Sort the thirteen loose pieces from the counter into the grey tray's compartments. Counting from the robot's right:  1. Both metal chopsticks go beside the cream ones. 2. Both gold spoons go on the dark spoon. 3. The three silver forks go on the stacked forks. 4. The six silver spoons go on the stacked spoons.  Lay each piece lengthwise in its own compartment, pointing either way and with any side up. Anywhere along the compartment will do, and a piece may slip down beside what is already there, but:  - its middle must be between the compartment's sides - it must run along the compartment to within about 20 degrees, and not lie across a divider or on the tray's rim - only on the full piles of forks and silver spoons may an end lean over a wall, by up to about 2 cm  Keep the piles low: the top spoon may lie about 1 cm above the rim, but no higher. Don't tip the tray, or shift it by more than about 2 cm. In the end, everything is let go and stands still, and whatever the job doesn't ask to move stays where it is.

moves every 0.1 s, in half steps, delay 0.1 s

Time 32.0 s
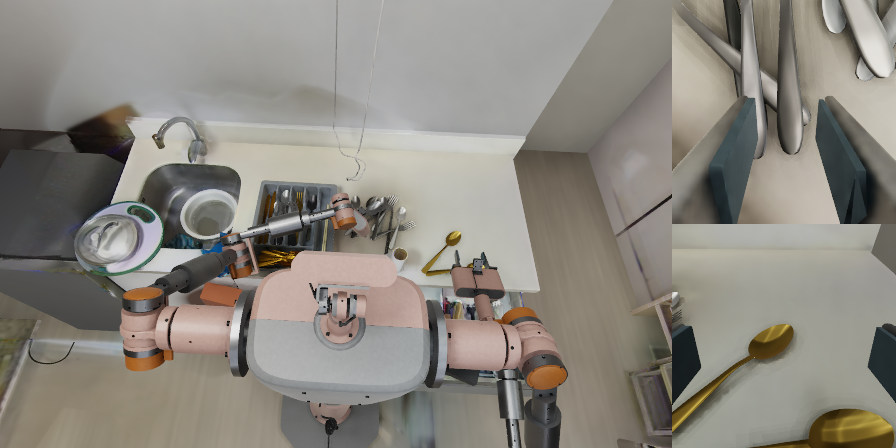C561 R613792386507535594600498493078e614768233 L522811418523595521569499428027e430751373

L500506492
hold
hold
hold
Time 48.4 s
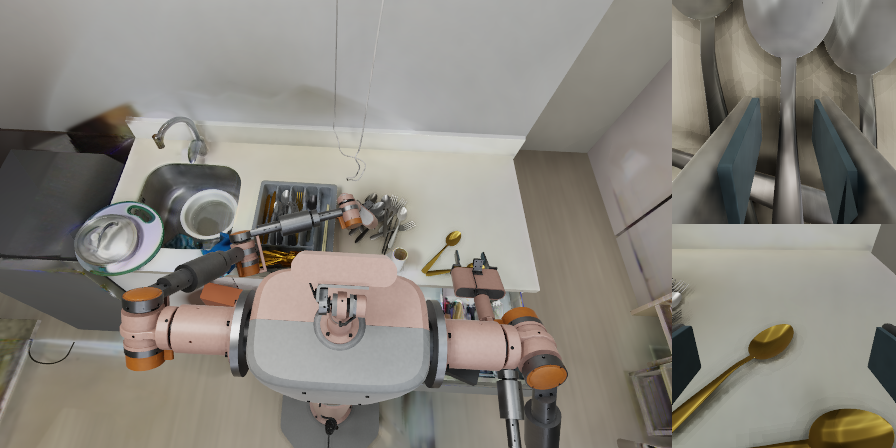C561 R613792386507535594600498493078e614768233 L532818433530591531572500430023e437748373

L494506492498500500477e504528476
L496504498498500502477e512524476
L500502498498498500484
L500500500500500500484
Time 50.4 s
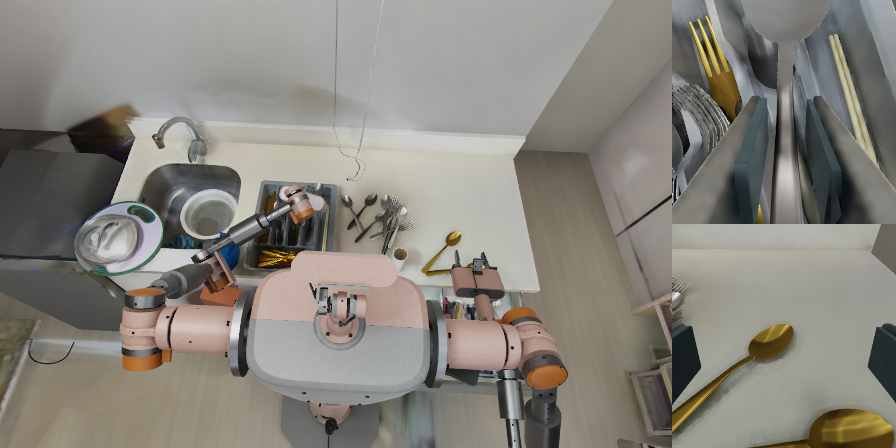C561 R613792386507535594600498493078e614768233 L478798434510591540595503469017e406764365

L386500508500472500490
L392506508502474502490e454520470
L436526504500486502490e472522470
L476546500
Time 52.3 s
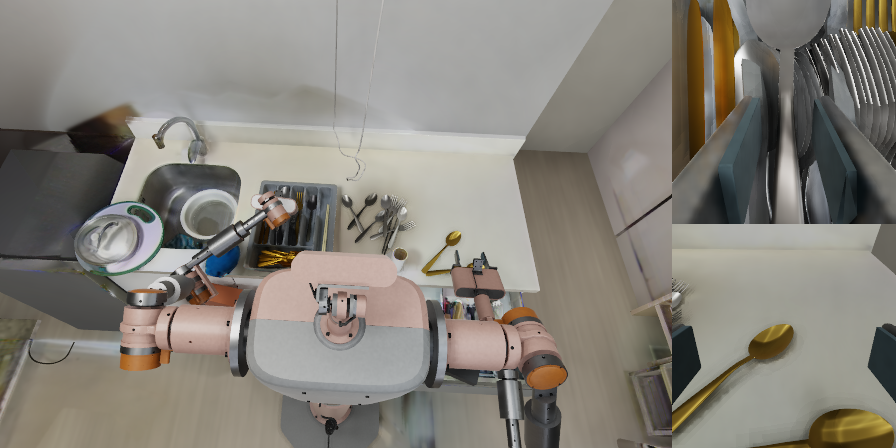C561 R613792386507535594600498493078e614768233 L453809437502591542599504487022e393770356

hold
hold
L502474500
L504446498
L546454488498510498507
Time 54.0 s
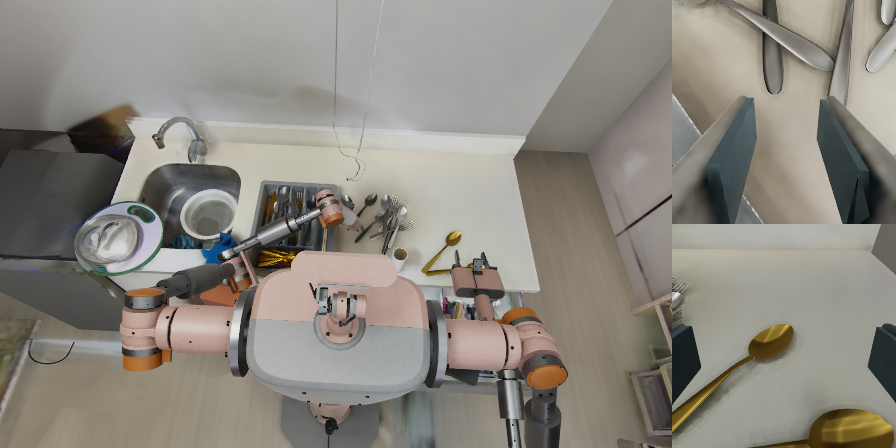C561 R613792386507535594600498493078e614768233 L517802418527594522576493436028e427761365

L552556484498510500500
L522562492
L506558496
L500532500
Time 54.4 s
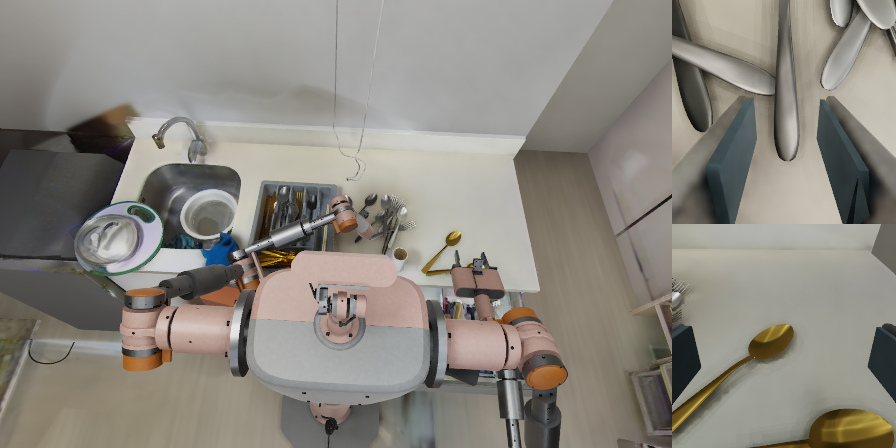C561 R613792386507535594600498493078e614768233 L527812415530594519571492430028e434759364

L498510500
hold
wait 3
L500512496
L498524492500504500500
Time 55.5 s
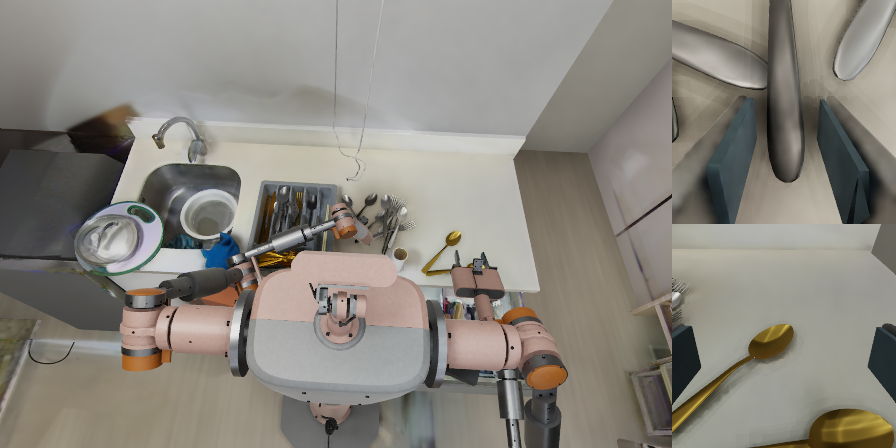C561 R613792386507535594600498493078e614768233 L527819415530594519570492429022e433762362

L500502498500498500485
L498502498500498500485
L500502498500500500485
hold
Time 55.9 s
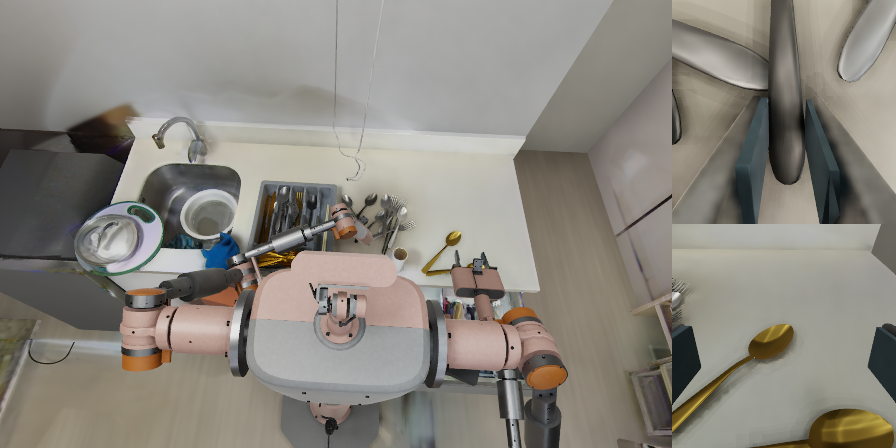C561 R613792386507535594600498493078e614768233 L527819415530593519570492429016e433762362

hold
R478502512494496500460 L490488492490500508490
R456504522488492500460 L480472484482500518490
R426504536480488498470 L468470482488500512490
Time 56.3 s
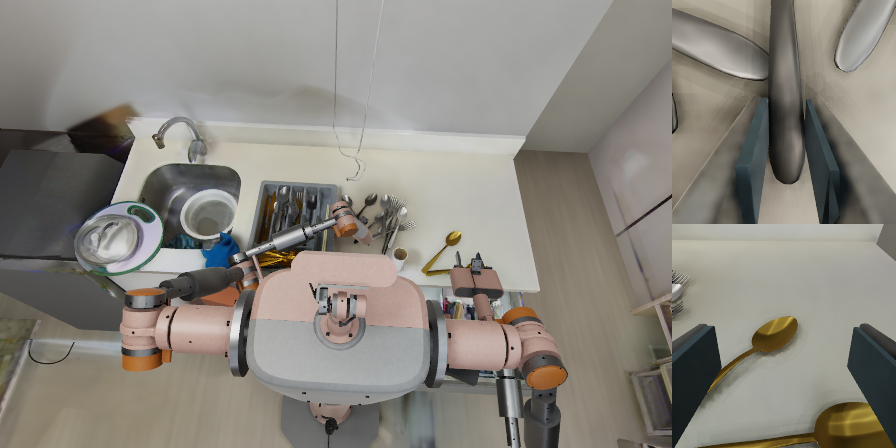C561 R611794386506539592600498495051e613770237 L526818413526595514570491430016e434761363

R402504548474484498485 L460478482496500504490
R392504554472484500494 L460474492
R392502556472484500500e434562642 L462464508
R390500556472482500500 L478432508
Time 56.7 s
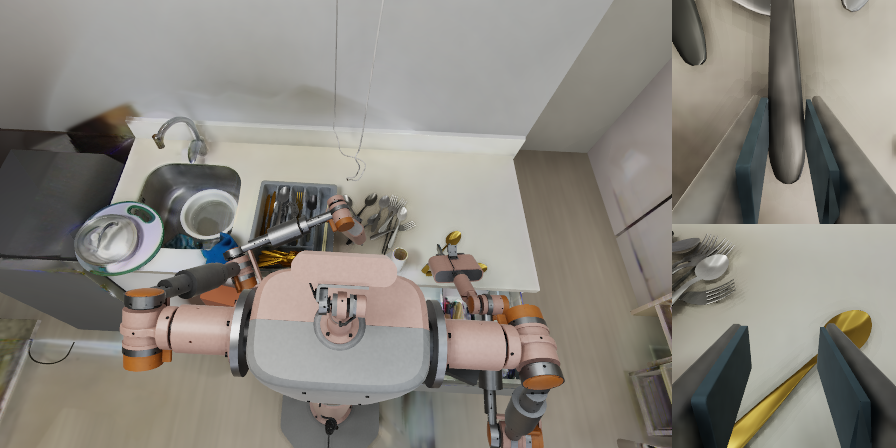C561 R591796395497557582600497506030e606782257 L518813410522597509570491430016e431758366

R388498558472482500500 L490406506
R388502558472482498500 L456424514506486504490
R388500560474482500500 L414454522510470508490
R388502556472482500500 L388482524512464510490
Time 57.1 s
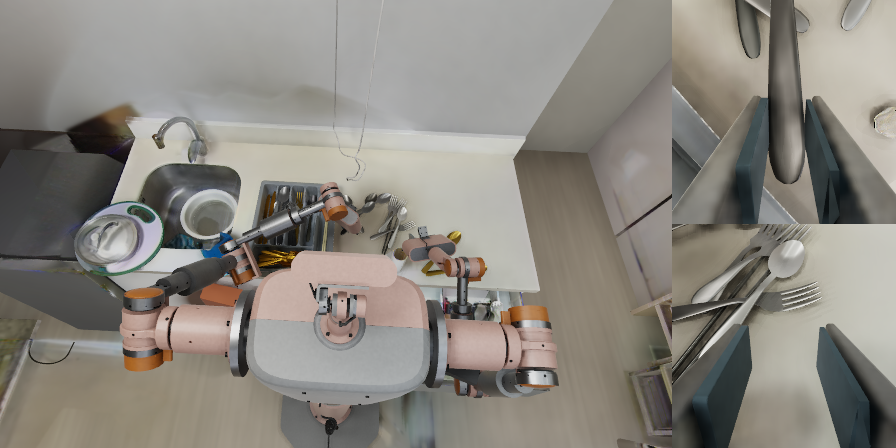C561 R569798406488573567598498520030e592788289 L511798412520597513576494435016e427756370

R390504554470482498500e469476652 L380498526514462510490
R388502554470482498500e479464650 L376502526514460512490
R392502556472480496500 L376502526512460512490
R394510554472480498500 L378502524512462512490e452530474
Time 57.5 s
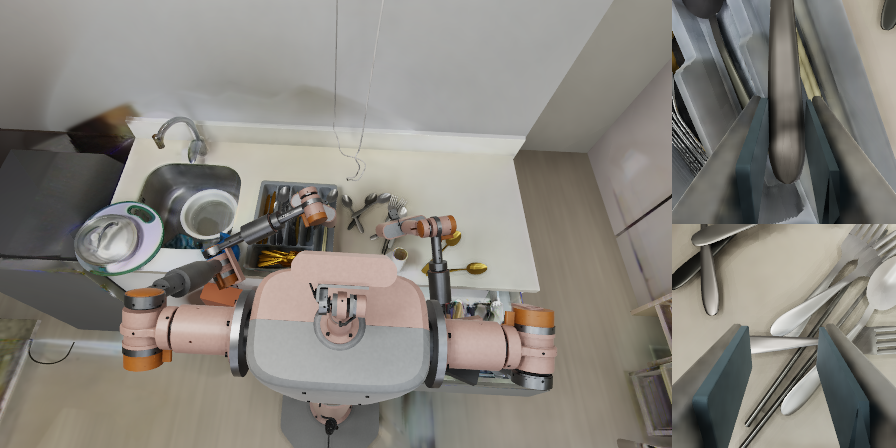C561 R546800417481586547595503532030e584783318 L486797418506596526592505460016e415761368

R394516550468480500500e470432624 L376502524512462512490e456530472
R424540536478488500500e498456584 L384508522512462510490
R458564524490494498500 L394512522512464510490
R482566508 L432530512506480506490
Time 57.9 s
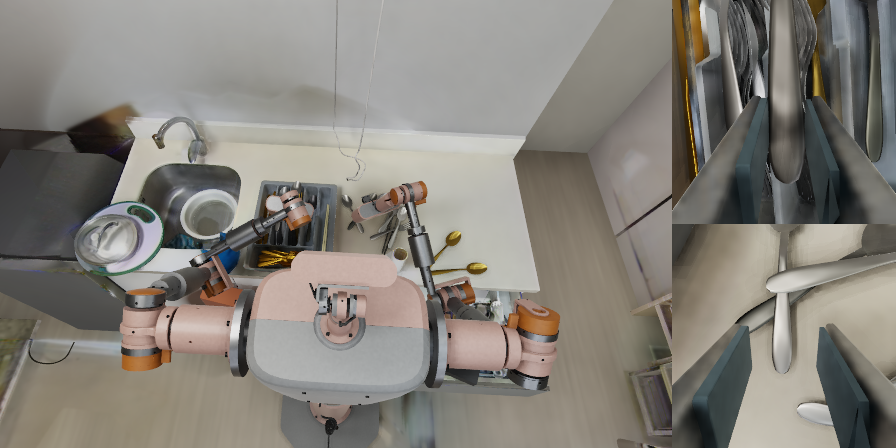C561 R527805426477593530590509542030e578773338 L461798423490594534598515488016e406766363

R494560500 L468546504
R500534498e526506502 L488530500e496518476
R502512498e524502508 L496508500e506512486
R502504498
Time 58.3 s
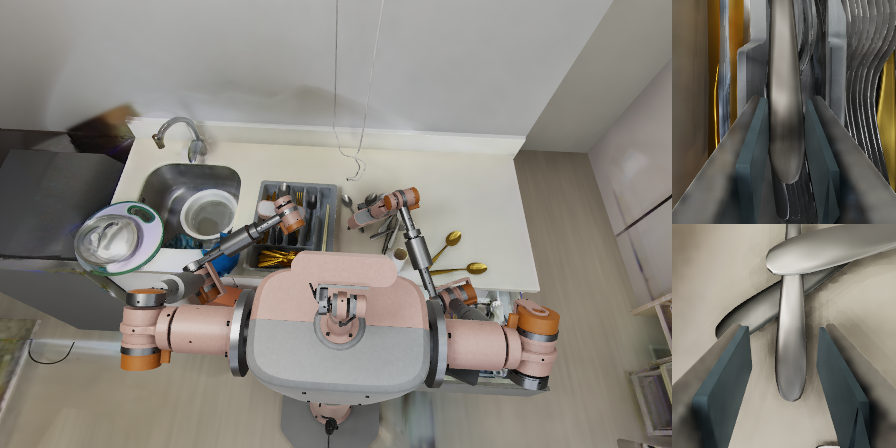C561 R526816425477594527590510542030e580774337 L454804423486593534598518493016e401769359

hold
hold
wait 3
L500508502500498500490
L500514502500494500490
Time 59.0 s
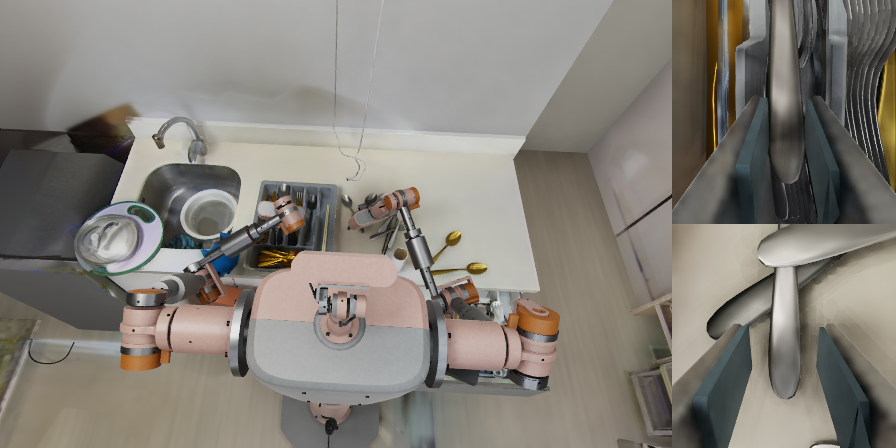C561 R526816425478594527590510542030e581774338 L454804423486593534598518494016e402769359

L498516500
L498516500
L498510500500500500514
Le508508490
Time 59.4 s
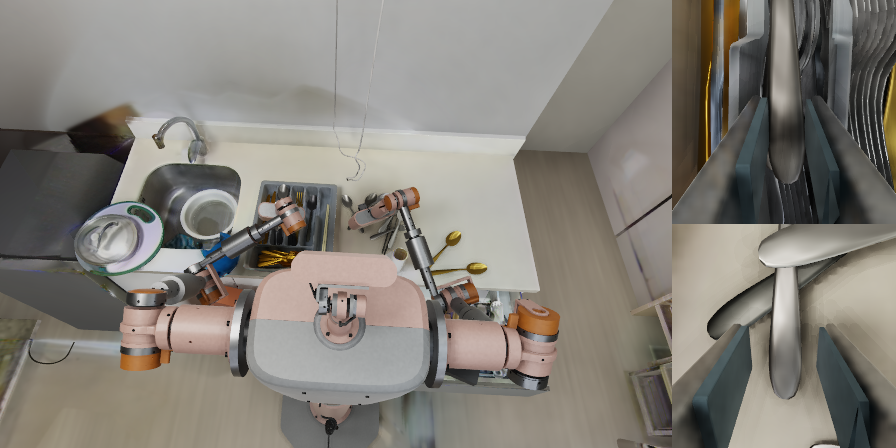C561 R526816425478594527590510542030e581774338 L454807424485593534598517496019e402770358

L500502500500500500496e508508490
L502502500500500500490
hold
hold
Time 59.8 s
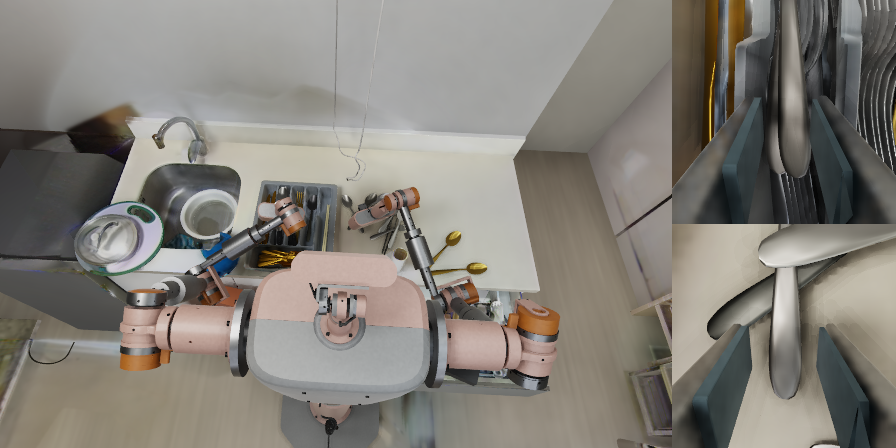C561 R526816425478594527590510542030e581774338 L453807424484593534598518496021e403771357

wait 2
R508470500 L506470500
R516442498 L512442500
R556436500500510500500 L560456514500518494509
R594442498496518498500e562494522 L604480524498536492509
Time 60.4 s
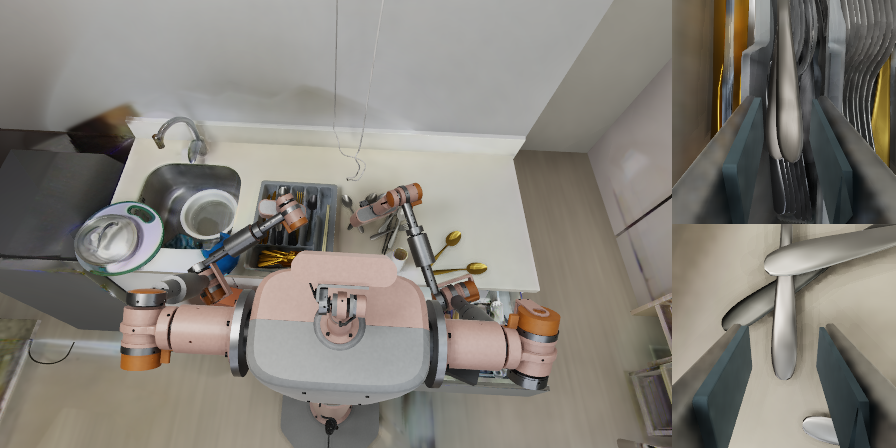C561 R529809425478594527591509541030e583773340 L457801424486593534598517494024e406769359

R620458498494524498500e578498520 L620494526498540492500
R630472502494526498500 L622500528498542490500
R628478498494526498500 L622502528498542490500
R624480496494526498500 L622502528498540492500
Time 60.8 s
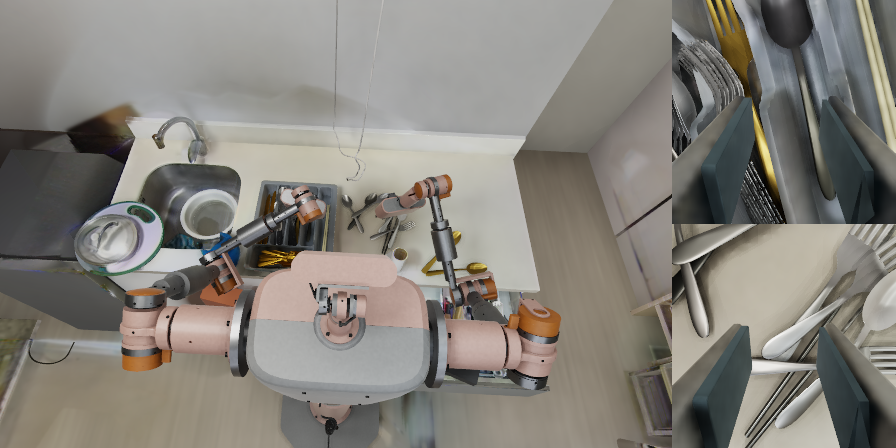C561 R553800425484595527596509525030e595772343 L481800430503594534593510464030e415763365

R598484498496520498500 L622502526498540492500
R572488500498514498500 L622500526498540490500
R536494500498508500500 L622500526498540492500
R510498500 L622502526498540492500
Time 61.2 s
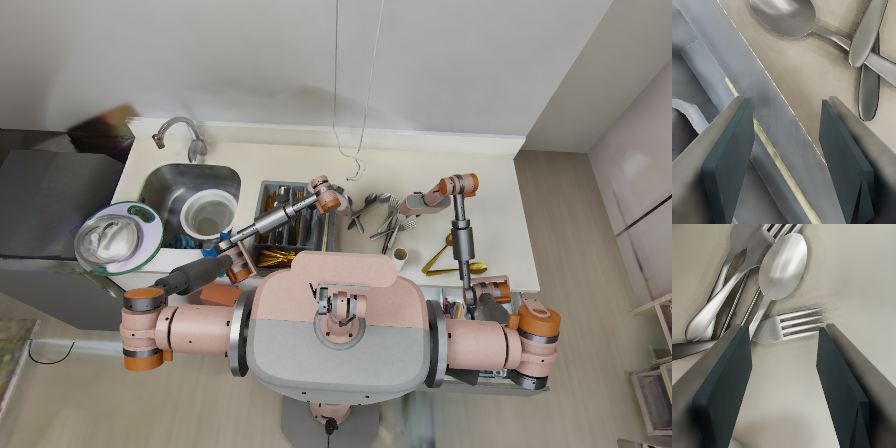C561 R571797425489596525599508512030e603772343 L507801435519594529577504436030e426754371

L604518524498534492500
L586536518498526494500e538428534
L544550510498512498500
L506556508
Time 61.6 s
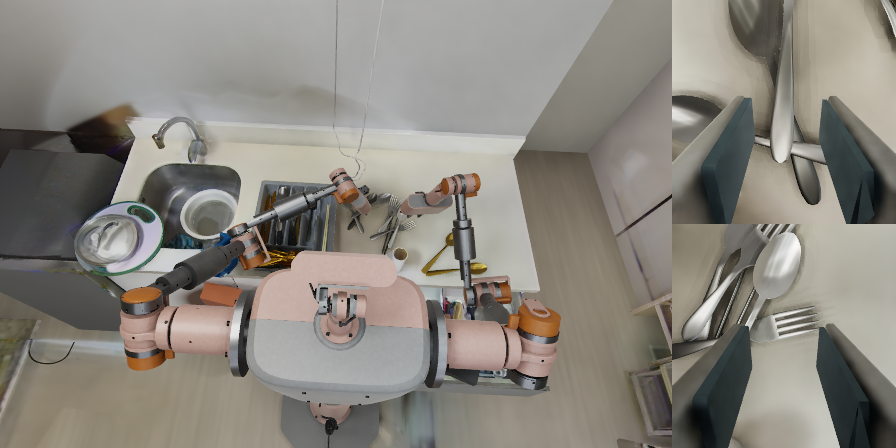C561 R572797425489596525599509511030e604772343 L528806440531592522561499421030e436742376

L496536502
L496512500e500508496
hold
hold
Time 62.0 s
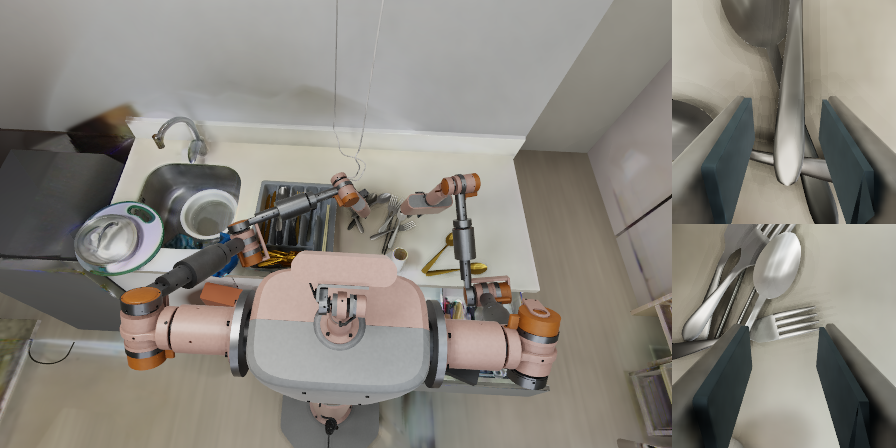C561 R571797425489596525599509511030e604772343 L527812440529593522561500420030e437740378

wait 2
L504512498502504500500
L506526496
L504530496
L500528498
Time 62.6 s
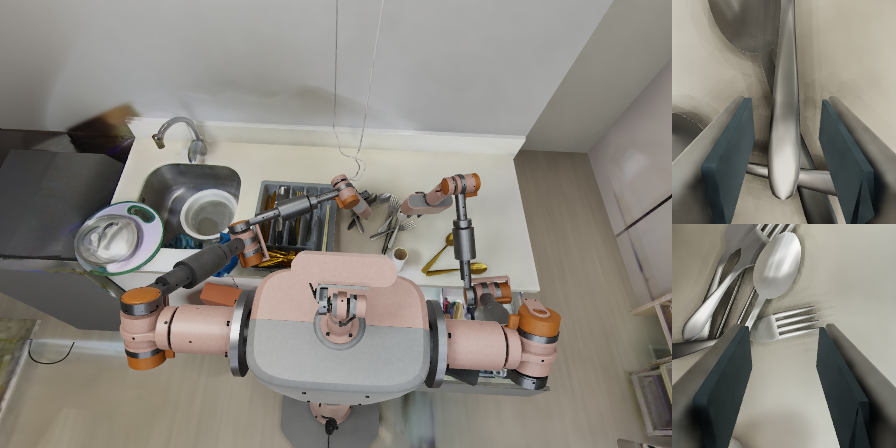C561 R571797425489596525599509511030e604772343 L528815440530593523559501419030e437740377

L498516500498502500470
L498504500498502500470
L500500500500500500486
L500500500500500500486
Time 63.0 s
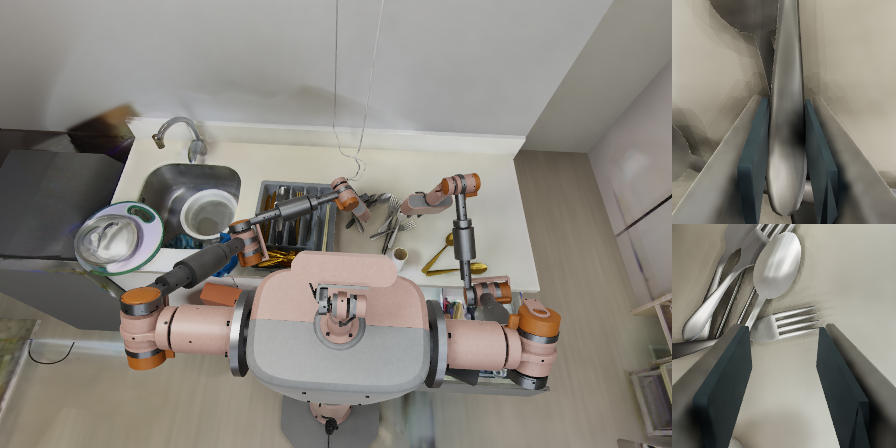C561 R571797425489596525599509511030e604772343 L528818439530593521558500419015e437740378

L500500500500500500486
hold
L492490498
L484478494
L488472496e486524492
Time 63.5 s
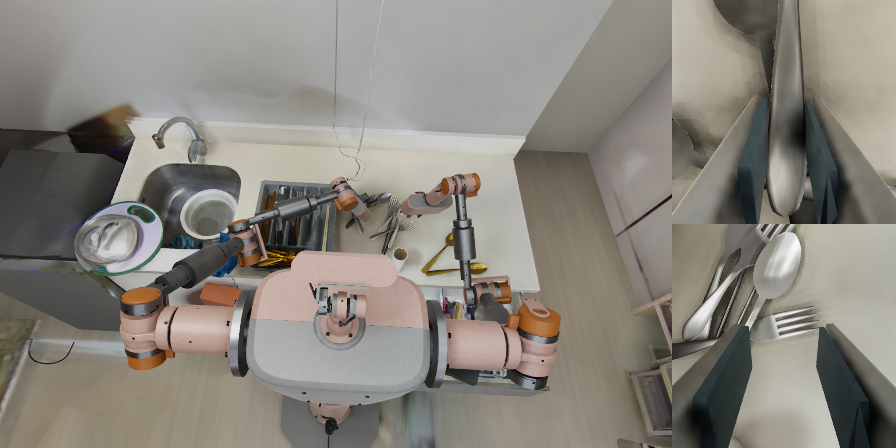C561 R571797425489596525599509511030e604772343 L527817439531593521558499419015e436740378

L492470500e498526484
L498482498
L502494498
hold
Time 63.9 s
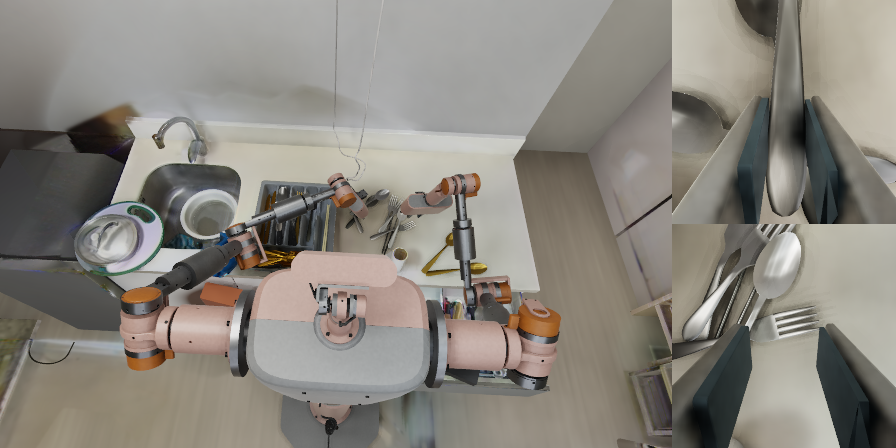C561 R571797425489596525599509511030e604772343 L526812439530593522558500419015e435743377

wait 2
L500472500
L500446500
R474502500502494498504 L476440500500526500490
R448504502504490498500 L448442500500552500490e448492520
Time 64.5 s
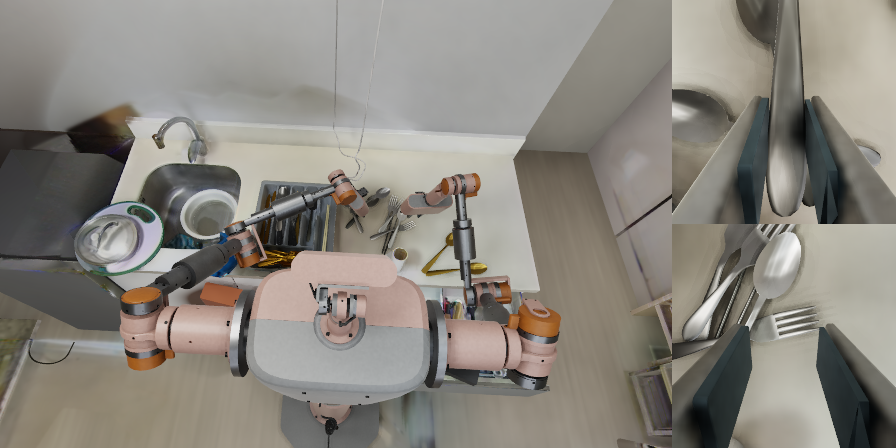C561 R571797425489596525599509511031e603772343 L525806438531593520554500416015e433742378

R414508502506484496500 L418464502498572500490e436490522
R392508504508480496500 L404486498496586502490
R380510502506478496500 L398490500494588502490
R378510502506478496500 L396492500494590502490
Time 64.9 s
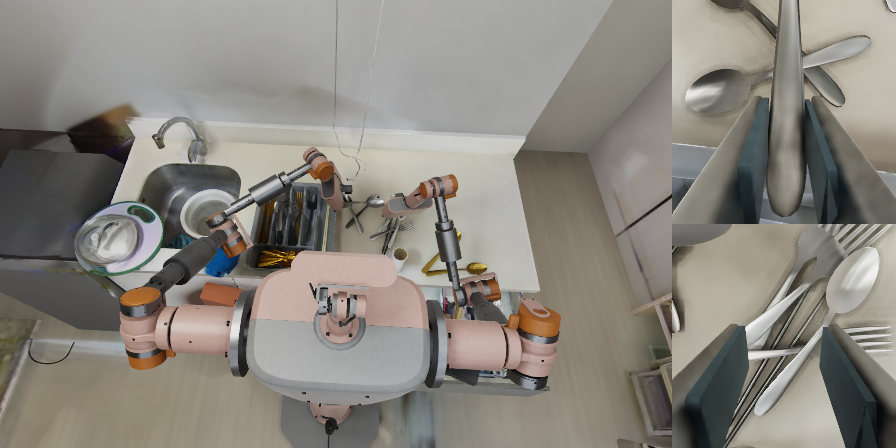C561 R553799425487595528597506523033e595772343 L509799437536593499496500400015e422737383

R382516504508476494500 L396490502496588504490
R388524504508474494500e466488512 L398490500496588504490
R422546500506484496500e488496504 L398492500498590504490
R454566500502494498500 L400490498500588506490
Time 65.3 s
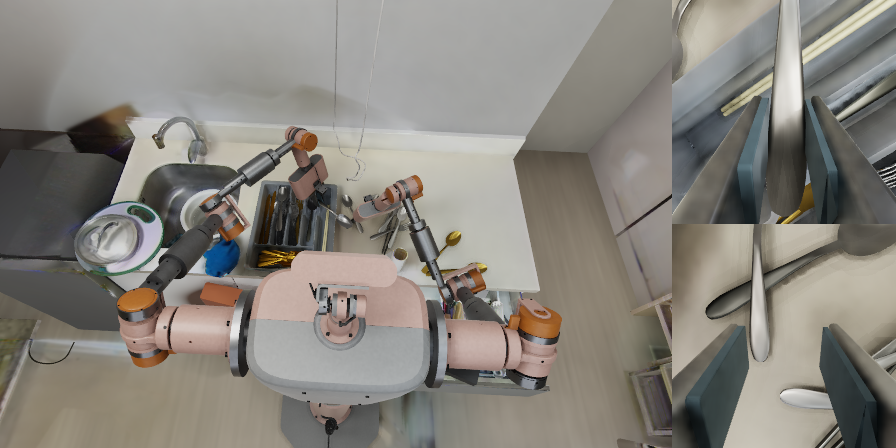C561 R529803426486594531592501539033e586770345 L486798437524594475431498428015e421725389

R480566500 L400492498500590506490
R494562496 L400492500500590506490e518480502
R500534498e518504500 L408498500500582506490e496510498
R502512498e522496510 L422506500502574506490
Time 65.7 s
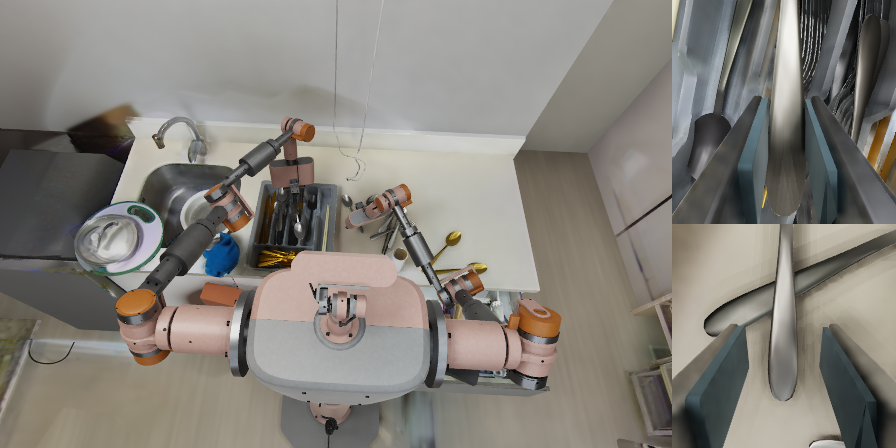C561 R525815426485594531592501540033e585772343 L465796437499595467401495489015e425717390

R502504500 L454528498502540502490
L480546500500508502490
L492530500
L498508498e502510496
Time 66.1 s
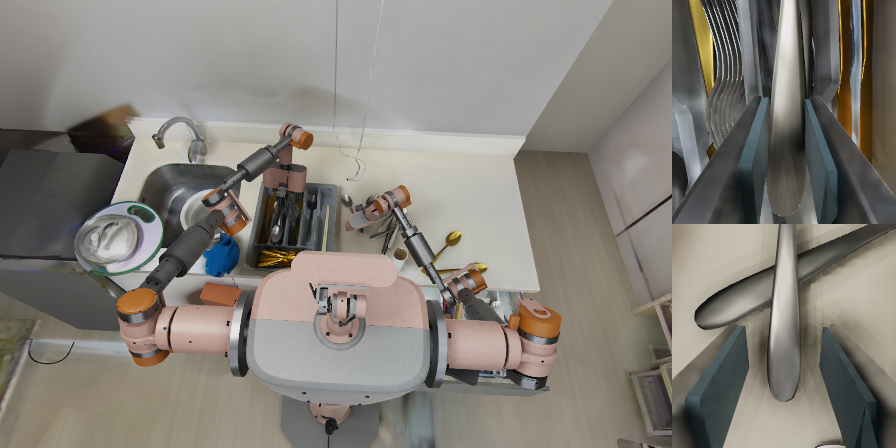C561 R525817425486594531592501540033e587772344 L456802436490594468401494514015e423721390

Le498510498
hold
hold
hold
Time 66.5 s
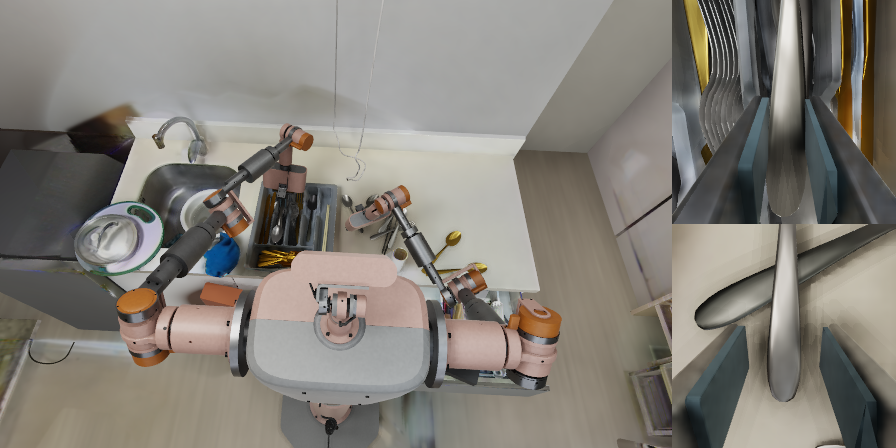C561 R525817425486594531592501540033e587772344 L456802437489594469401493514015e424722389

hold
R498508502500504500495 L500508496
R498518504500508500495 L502514492498496500490
R498522502 L504518492
R500522500 L500518498e500512496
R500512500500500500471e518498508 L500512500500500500514
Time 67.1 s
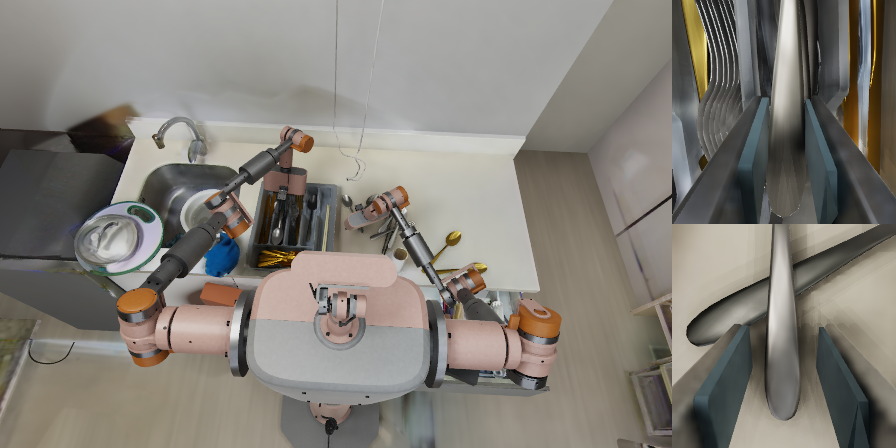C561 R525819427487594532593500537029e587772344 L457805435489594468401493513015e424723389

R500504498500500500471e520494512 L500504498e494506500
R500500500500500500486 L500500500500500500496
R500500500500500500486 L500500500500500500490
R498502498500502502486
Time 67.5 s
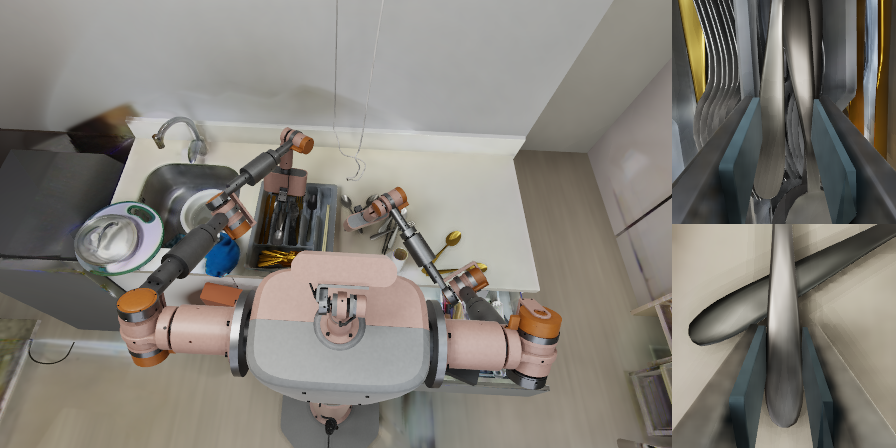C561 R524820427486594532593501537015e589771345 L457806435490594467401493513022e425724388

hold
hold
hold
R500470496 L502472498
R498440492 L502442494
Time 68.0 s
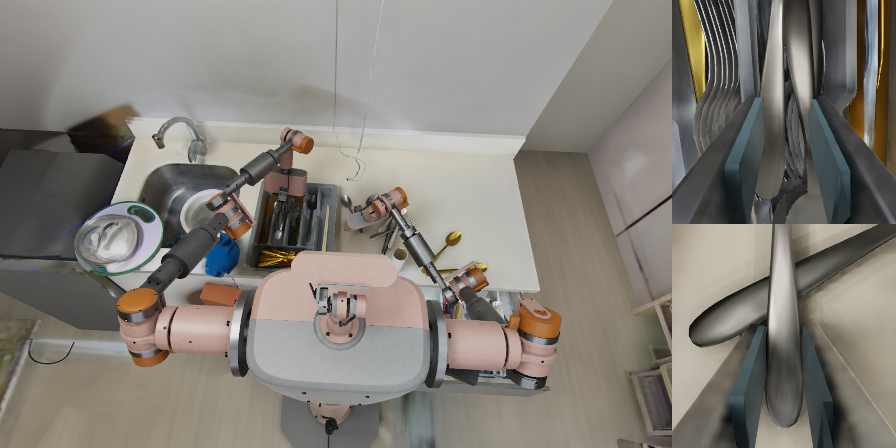C561 R524819426486594532593501537015e589772344 L457805435490594467401493512020e424724388

R488450444502516500490 L504456480500460502500
R478472400502534500490 L506480468502418504500
R470492376502534498490e476534442 L506494458502406504500
R470498374502534498490e476532440 L502502454502404502500
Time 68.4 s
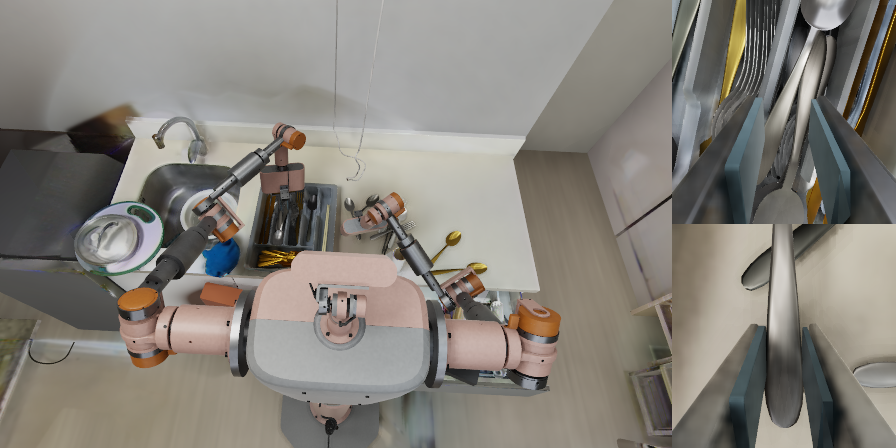C561 R522811413492593535598501520015e586774339 L458798430500594467405490470020e413731387

R472500380504532498490 L506504450502406502500
R474504384504532498490 L504506448502406502500
R480524422502518500490 L506504444502406504500
R488544462500504500490 L506504440502406504500
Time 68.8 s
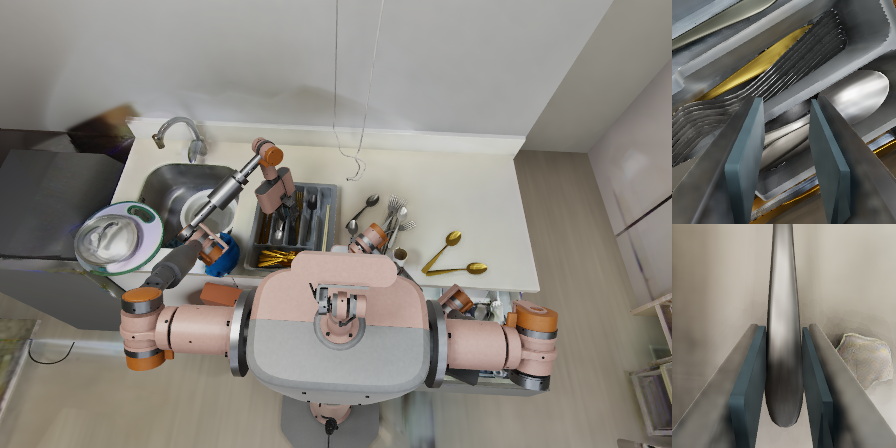C561 R517812389501593537600500495015e580780327 L460798420519595476452488413020e399751376

R500542488e520504498 L506504446500406502506
R502532496e524500512 L506502450498406500506
R502516502500500498514 L504502454496404500500
R500506500500500500512 L506502456496404500500
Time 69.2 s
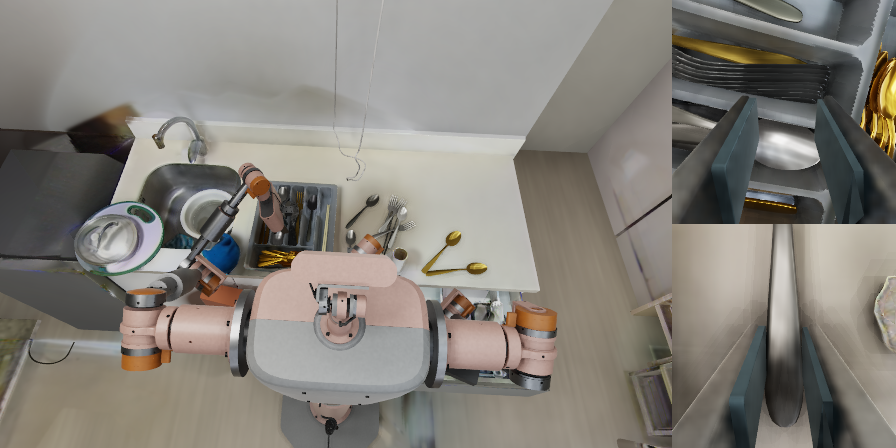C561 R516819385502593537600501494019e582782324 L460798410528596493525486404026e398768358

L506502456496402500500
Re512494518 L508504454496404500500
Re514492522 L508502454496406500500e540538428
L510502452496408498500e534528436
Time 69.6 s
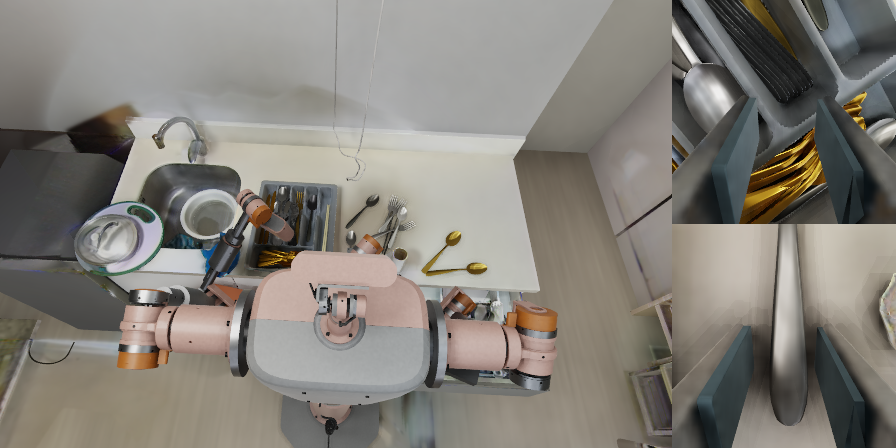C561 R516819385501593537600501494028e583781326 L461798401526596511584483449026e408780341

L506502462496434500500
L506500472498454500500
L504500484498476500500e504504490
Re508494516 L502500494e486500506
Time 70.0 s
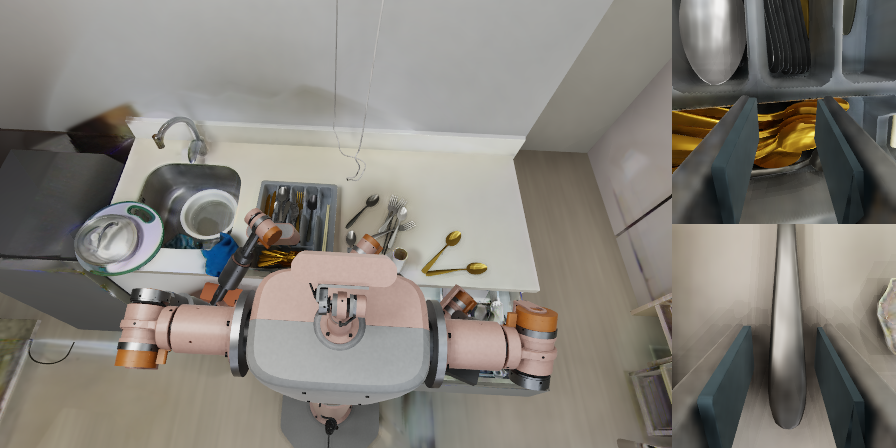C561 R516819386502593537600501494028e584781327 L462799395519596519598482493026e414784332

Re508496514
hold
hold
hold
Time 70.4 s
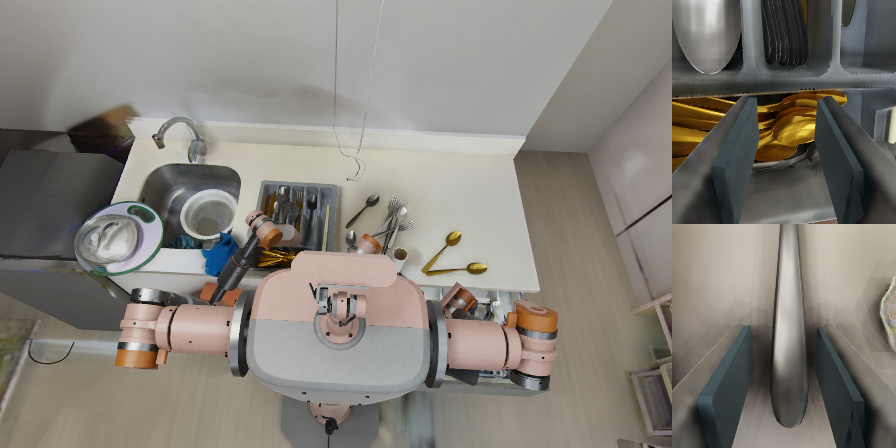C561 R516819386501593537600501494028e585780328 L462799394518596519598483493026e413784333

R506472500
R512444500
R534422514498504504500 L524502498e488494518
R558412528494506506500 L548502496e494490526
R576416540492510510500 L578504496
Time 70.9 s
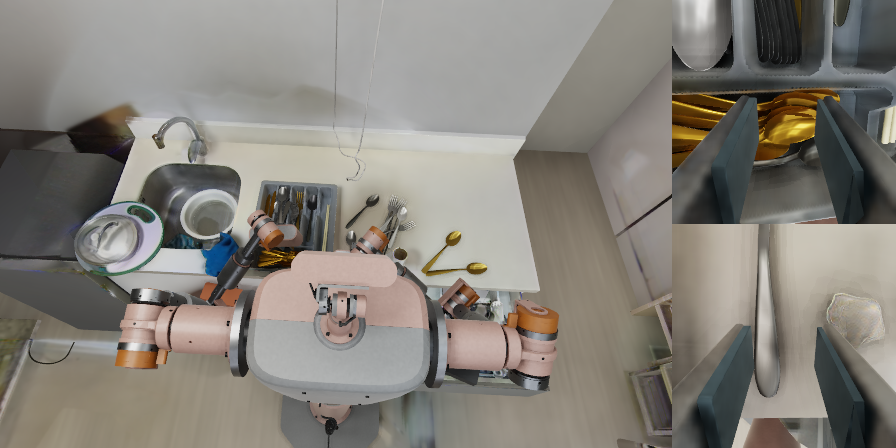C561 R521808386501594535600501492028e586778333 L465799394518597519598482495026e413783334

R584424546490512512500 L598504496
R596446552488514512500e558476544 L610504494e548480532
R604462554488516512500e566478534 L612504492e544476538
R608482556486514512500 L612504494
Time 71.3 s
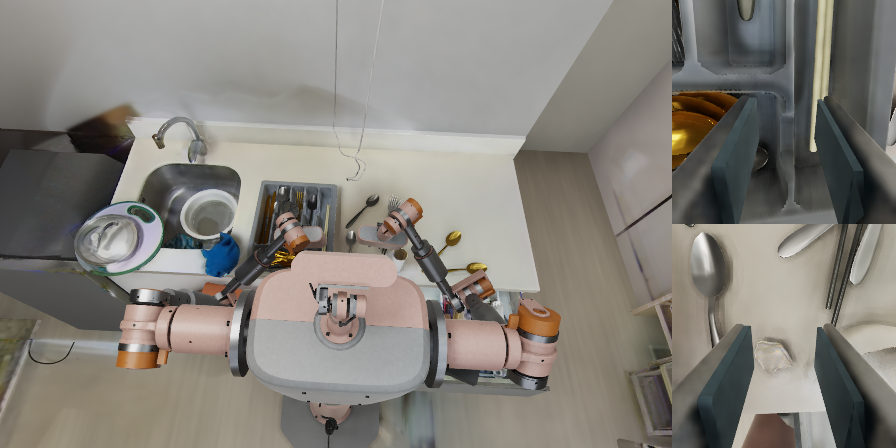C561 R539795396496596527598509484028e595774340 L485800393518597519598482495026e422780340

R610500558486516514500 L612504494
R608512556486516514500 L610510494e558470526
R610518554486516512500 L610516492e538460550
R586516540490512508500 L576538496
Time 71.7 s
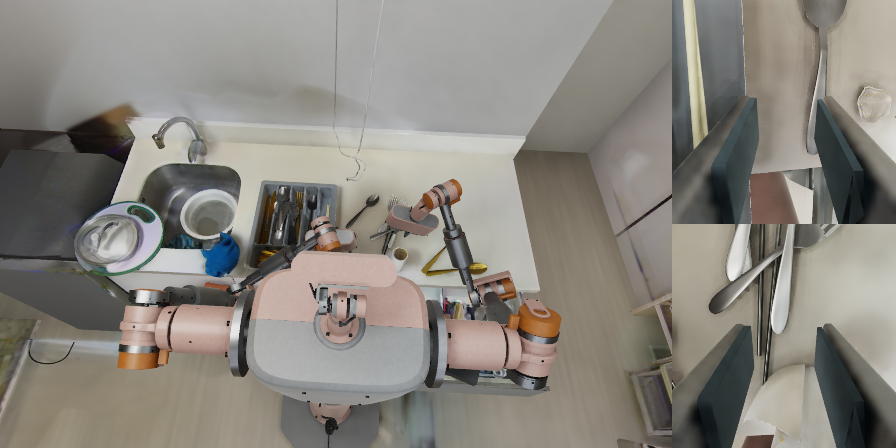C561 R561796407490598517595515474028e608772343 L509802391519596519598482495026e433774344

R562510530492510508500 L542560500
R530504516496506504500 L518562498
R506500506 L504556498
L498532500
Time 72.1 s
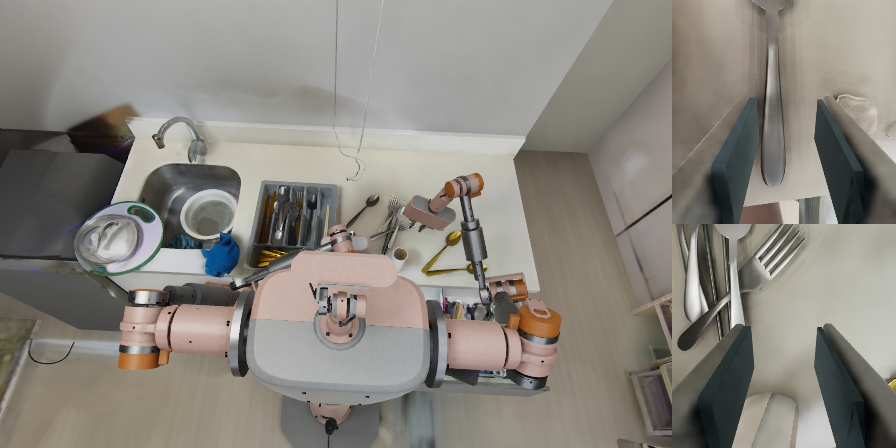C561 R572798413487598513593517467028e615771343 L517812391519596519598482494026e435772347

L498510498
hold
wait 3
L500510492488502512500
L500520484474506522500
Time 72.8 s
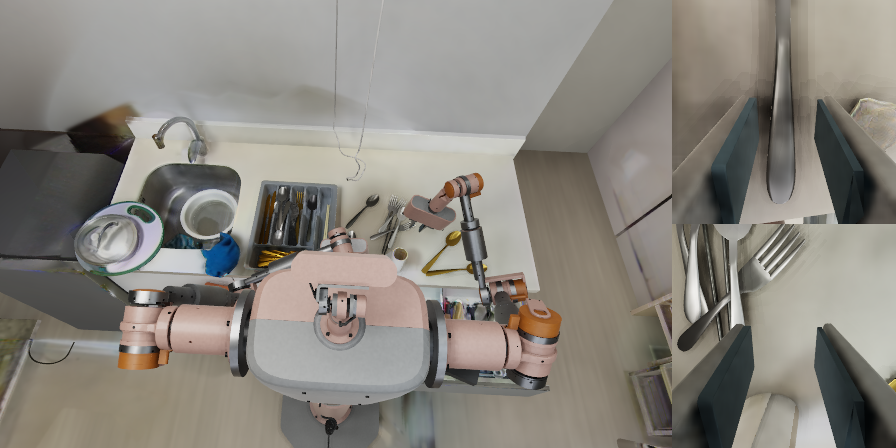C561 R572798413487598513593517467028e615771343 L517816391517597517599484494026e434772347

L500524494484504514500
L496524504
L498518500500500502474
L500506500500500500474
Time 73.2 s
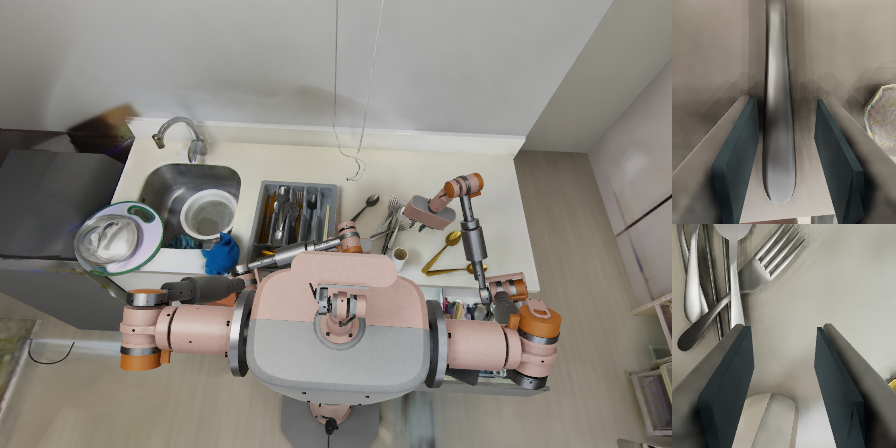C561 R572798413487598513593517467028e615771343 L517819389509599508599491493019e436766356

L502502500500500500488
L500502500500500500488
L500502500500500500488
hold
R478506504510504500504 L500472500
R456510506520508500500 L500446500
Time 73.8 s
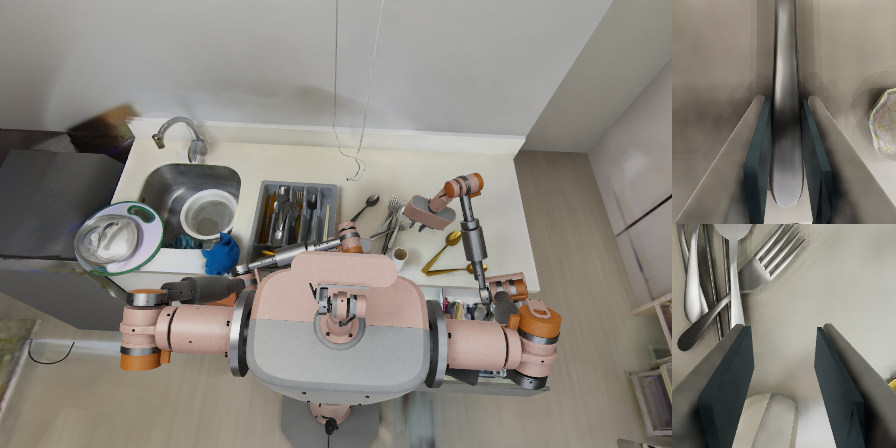C561 R572797414487598515593518467029e614771342 L517819389509599508599492493013e436765356

R436520508532512498500 L494414504
R426532510540516498500 L490392510
R442552502526508498500 L452426536
R462568496510502498500 L416468560502500502490
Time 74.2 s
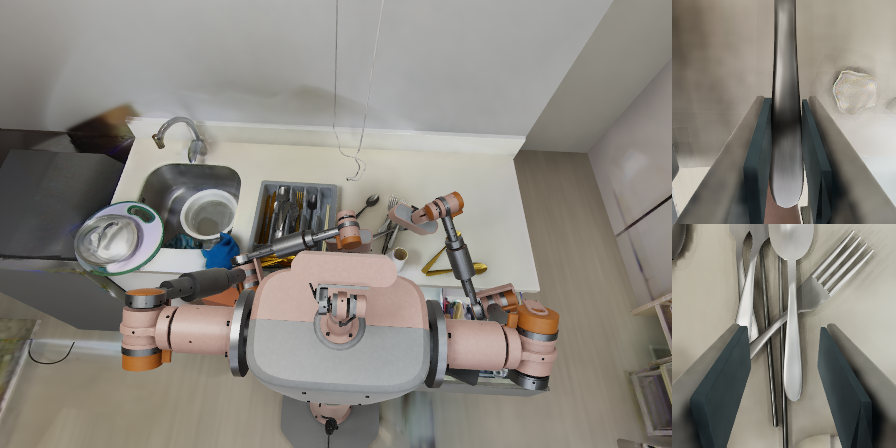C561 R559802416490592538589525463031e610777334 L515803391510599508599491492013e435761362

R484566498 L398488570500498506490
R496558498 L398492570
R502532498 L400492570500498502490e434500516
R502510498 L398494568502498504490e434498514
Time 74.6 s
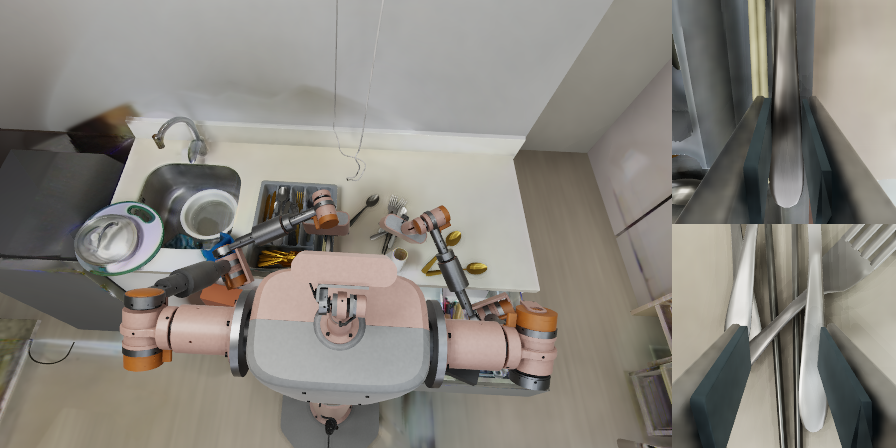C561 R555814416490591541589526463031e608781327 L495800404507599508599494492013e422759368

L398492568
L396492570500498504490
L396492570
L396494568500498504490
